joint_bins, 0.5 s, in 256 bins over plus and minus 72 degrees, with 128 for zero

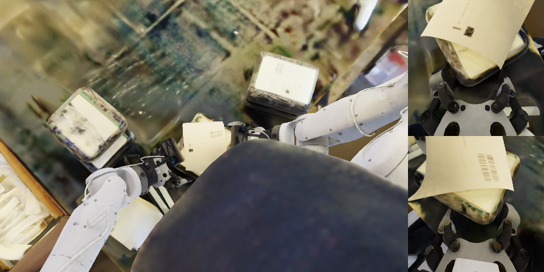R joints -80 -11 21 -117 -44 15 -11, 263 -206 18, 61 53 -58, 66 -75 1, 99. L joints 19 -72 19 -68 52 -36 10, 324 -72 18, -23 -76 -61, -96 29 -1, 101. Camera 175 -6 979, 16 -17 -97, -72 -69 0

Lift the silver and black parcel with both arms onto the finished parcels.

129 127 128 127 128 129 131 200 128 128 128 126 127 129 125 205
